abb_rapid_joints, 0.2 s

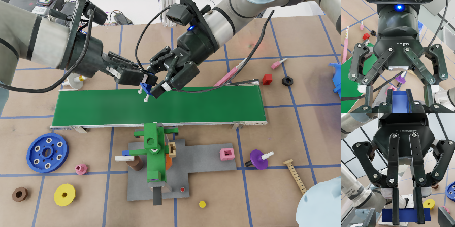R joints 97 -68 73 -35 -32 -124, 432 45 388, -56 79 -25, 77 39 -50, 82. L joints -89 -83 -104 -84 38 52, 445 37 405, 0 -79 -61, -77 -39 50, 20. Camera 179 -22 807, 41 3 -91, -2 -100 -5
T_ROB_R: MoveAbsJ [97.2,-67.8,73.1,-34.5,-31.6,-124.3], vmax, fine, tool0;
T_ROB_R: g_MoveTo 81.7;
T_ROB_L: MoveAbsJ [-89.0,-83.1,-103.8,-83.7,38.0,52.5], vmax, fine, tool0;
T_ROB_L: g_MoveTo 20.0;

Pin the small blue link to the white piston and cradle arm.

T_ROB_R: MoveAbsJ [97.0,-67.6,72.9,-34.0,-31.8,-124.5], vmax, fine, tool0;
T_ROB_R: g_MoveTo 82.0;
T_ROB_L: MoveAbsJ [-89.0,-83.1,-103.8,-83.8,38.0,52.5], vmax, fine, tool0;
T_ROB_L: g_MoveTo 0.0;
